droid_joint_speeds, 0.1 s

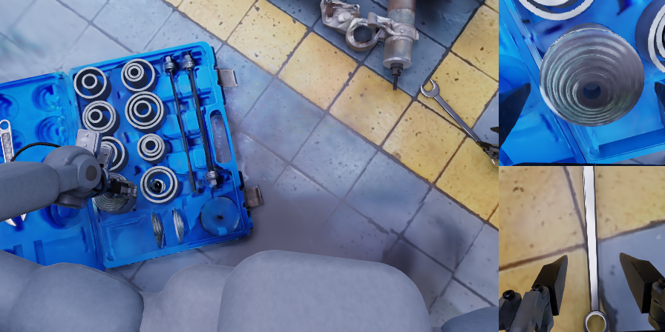R joints -30 34 -40 48 38 3 -40, 452 -457 59, 34 37 -87, 74 -67 0, 49. L joints -3 -13 95 -106 -111 22 -29, 216 382 108, 0 0 -100, 0 -100 0, 101. Camera 98 57 1442, 16 2 -99, 12 -99 0

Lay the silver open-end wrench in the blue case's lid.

[0.00, 0.00, 0.00, 0.00, 0.00, 0.00, 0.00, 0.51, -0.02, 0.05, -0.02, -0.02, 0.02, 0.03, 0.01, 0.00]
